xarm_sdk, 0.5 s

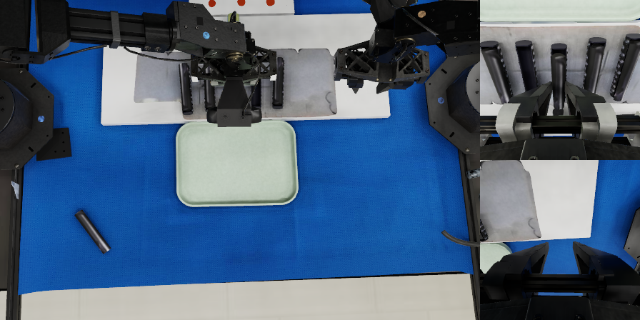R 22 -236 95, -4 0 -100, -8 -100 1, 36. L 62 10 49, 10 1 -100, 1 100 1, 16. Camera -268 10 925, 19 -1 -98, -4 -100 0
right.set_servo_cartesian([21.6, -236.1, 95.1, 179.7, 2.2, -4.4])
right.set_gripper_position(485)
left.set_servo_cartesian([61.9, 10.3, 48.9, 179.6, 5.5, 179.2])
left.set_gripper_position(218)

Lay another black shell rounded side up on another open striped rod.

right.set_servo_cartesian([21.6, -236.1, 94.9, 179.7, 2.2, -4.4])
right.set_gripper_position(481)
left.set_servo_cartesian([60.9, 11.7, 49.3, 179.5, 5.5, 179.2])
left.set_gripper_position(0)
